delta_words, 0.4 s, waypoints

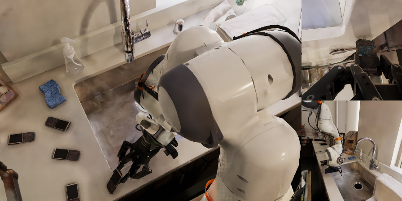R -97 907 239, -67 46 -59, 58 -19 -80, 38. Camera 961, 0 87 49, 100 0 0

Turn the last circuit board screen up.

R right 3 down 4 away 4 ccw 1 tipleft 2 open 22
